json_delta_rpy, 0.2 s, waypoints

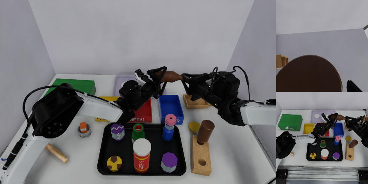R 405 -183 254, 87 48 -12, 10 8 99, 24. L 423 -101 254, 68 -69 26, -20 17 97, 70. Camera -169 5 677, 75 0 -66, 1 -100 1

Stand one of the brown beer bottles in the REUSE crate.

{"right": {"grip": 0.00}, "left": {"position": {"x": -33.3, "y": 21.7, "z": -12.5}, "rotation": {"roll": 5.1, "pitch": -1.0, "yaw": -0.4}}}
